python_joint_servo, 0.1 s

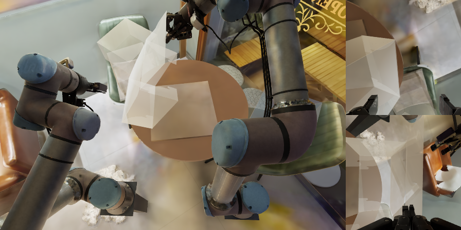R joints 95 -77 54 -68 -47 3, 537 56 543, -4 68 -73, -2 73 68, 3. L joints 72 -126 112 -102 -83 -14, 371 362 417, 46 -1 -89, 2 100 0, 88. Camera -84 6 1015, 50 3 -87, 3 -100 -2
right.servo_j([1.653, -1.337, 0.946, -1.192, -0.820, 0.058])
right.gripper.move(0.003)
left.servo_j([1.262, -2.204, 1.961, -1.780, -1.440, -0.249])
left.gripper.move(0.088)

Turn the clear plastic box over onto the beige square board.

right.servo_j([1.563, -1.392, 1.118, -1.113, -0.631, -0.210])
right.gripper.move(0.000)
